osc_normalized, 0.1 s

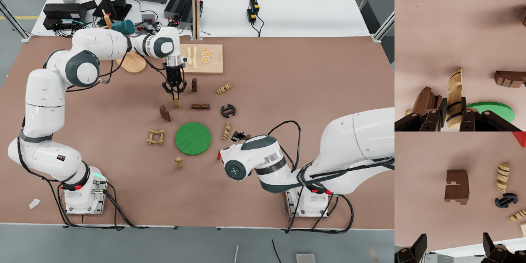R 146 -250 203, 63 -34 -70, 48 87 1, 82. L 441 110 84, -55 -5 -84, 8 -100 0, 24. Camera -281 -27 1123, 44 2 -90, 2 -100 -1

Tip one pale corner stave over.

[0.000, 0.000, 0.000, 0.000, 0.000, 0.000, -0.84, -0.002, 0.000, 0.034, 0.000, 0.000, 0.000, 0.99]
